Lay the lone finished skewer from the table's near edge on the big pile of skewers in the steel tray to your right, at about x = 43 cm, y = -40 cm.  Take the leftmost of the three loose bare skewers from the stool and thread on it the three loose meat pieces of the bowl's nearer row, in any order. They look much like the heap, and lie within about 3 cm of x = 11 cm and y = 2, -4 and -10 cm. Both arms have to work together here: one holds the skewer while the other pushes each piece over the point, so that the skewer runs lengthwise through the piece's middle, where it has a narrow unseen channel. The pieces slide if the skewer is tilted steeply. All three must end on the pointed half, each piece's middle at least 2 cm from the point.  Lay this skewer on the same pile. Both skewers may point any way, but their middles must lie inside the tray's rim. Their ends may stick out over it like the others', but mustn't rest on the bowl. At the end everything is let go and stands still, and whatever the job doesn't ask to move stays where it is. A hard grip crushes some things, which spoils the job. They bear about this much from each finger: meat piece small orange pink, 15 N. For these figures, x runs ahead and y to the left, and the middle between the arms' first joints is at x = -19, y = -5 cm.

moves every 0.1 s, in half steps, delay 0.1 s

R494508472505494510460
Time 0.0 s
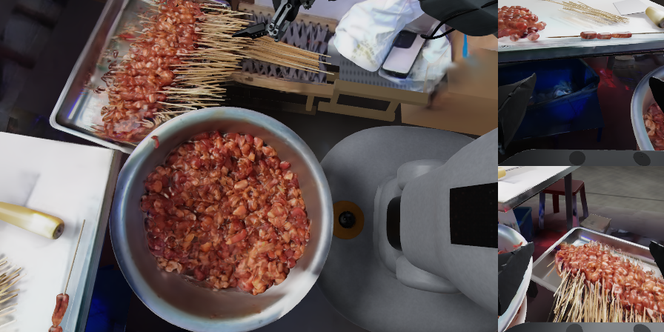C580 R491622343405524483482500598092e647635339 L474623176408525531532499595093e631625146

R485516445508488517460
R486530429506486518460
R484528431506488520460
R484528431506486520466
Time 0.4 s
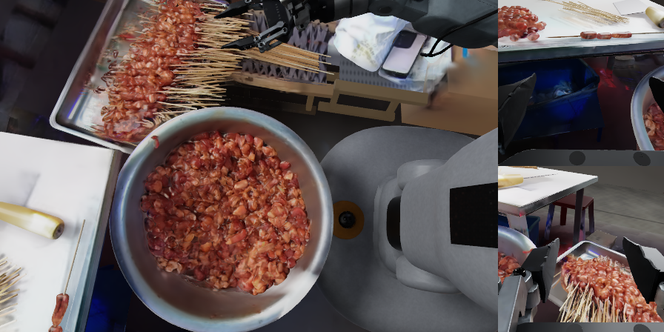C580 R488624333404513477475491596048e648635336 L474623176408525531532499595093e631625146

R482528431508486519478e492508497
R480526431508486517491e484512501
R480524431507486515500
R476520434507484513500
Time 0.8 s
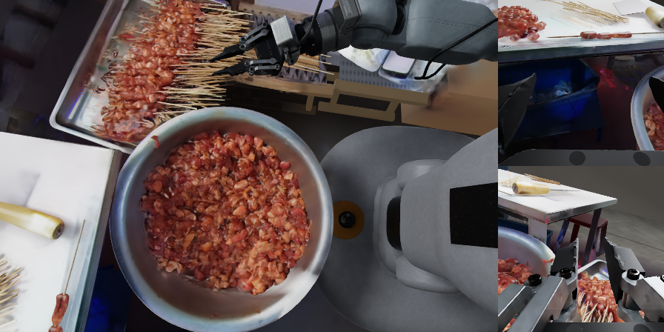C580 R485629319406501467468480593021e646637335 L474623176408525531532499595093e631625146

R472518434507484511500
R468514436511484509500
R466510435511484507500
R464506435510482505500
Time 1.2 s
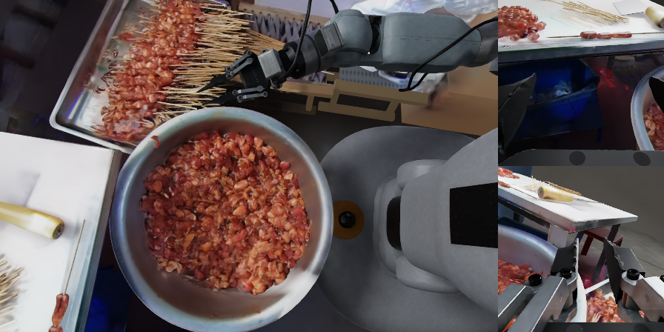C580 R479632305410496457460471587021e638642337 L474623176408525531532499595093e631625146

R464504435510482503500
R461502439512482499500
R461500439514482497500
R459496441514482497500
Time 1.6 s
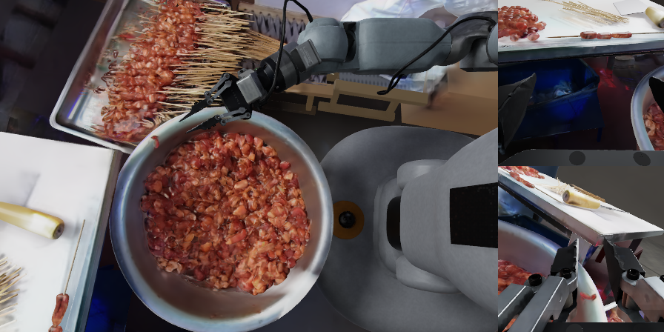C580 R472632292416499445449464578021e624646342 L474623176408525531532499595093e631625146

R457496441514482497500
R455496444514482495500
R455494444513482493500
R455492444514482495500
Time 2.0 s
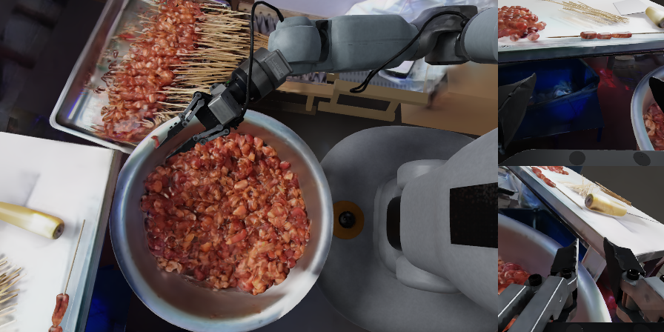C580 R463632280424508435438459567021e607648347 L474623176408525531532499595093e631625146

R457492441514482495500
R457494443515484493500
R455492444515484493500
R457490439513482493500
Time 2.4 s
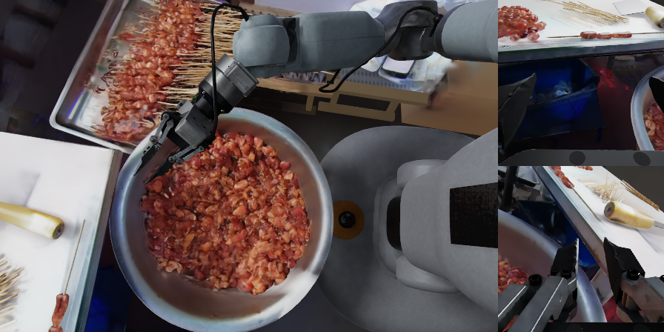C580 R455631268434519428428456554021e586647349 L474623176408525531532499595093e631625146

R457490439513484493500
R457490441515484493500
R459488439515484493500
R459486441517484492500
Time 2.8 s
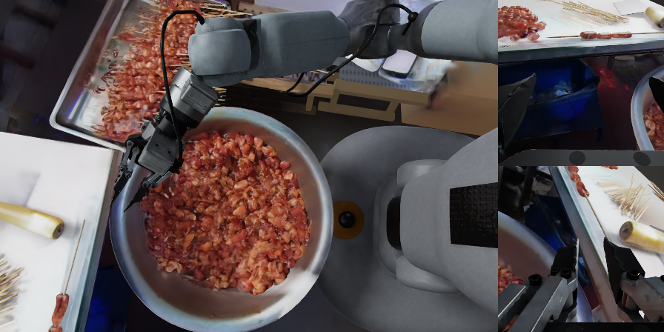C580 R447629255444531423420455540021e565642347 L474623176408525531532499595093e631625146

R461486439517484490500
R459486439517486490500
R461490439515486491500
R475496464510492495500
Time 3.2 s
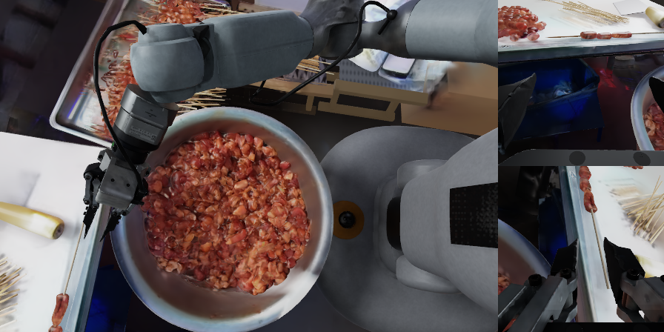C580 R440626243456544422413457525021e546633342 L474623176408525531532499595093e631625146

R478502472508494497500
R479508468508494495500
R479502462508494495500
R484504477506496497500
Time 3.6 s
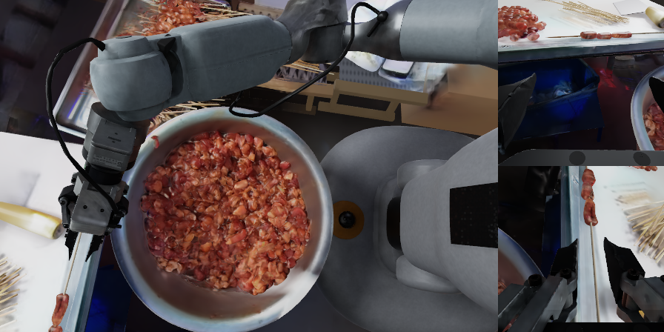C580 R435626236461549422411458518021e536627337 L474623176408525531532499595093e631625146

R487508483
R489514485
R493514485e492488501
R493510487e491486507
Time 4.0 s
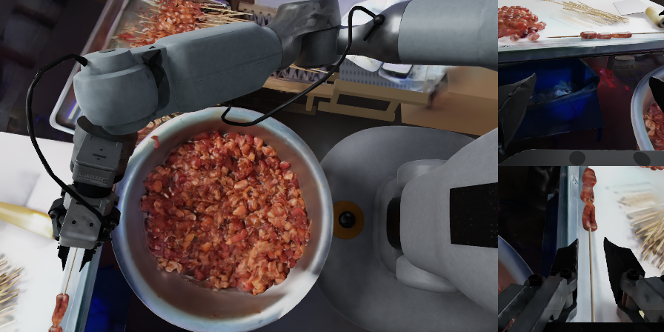C580 R433628232462551422411458516021e533625334 L474623176408525531532499595093e631625146

R491510493
R493510493
R493508489
R495506488
